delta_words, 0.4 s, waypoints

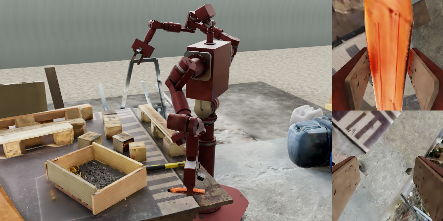R -209 507 2378, -48 85 -21, -81 -34 48, 46. L 94 760 1175, -1 100 6, -16 6 -99, 31. Base. Camera 830, 0 34 94, 100 0 0

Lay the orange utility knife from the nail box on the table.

R right 0 tipaway 0 close 1 L right 39 down 41 away 36 tipaway 6 ccw 17 tipright 1 close 31 B500500500
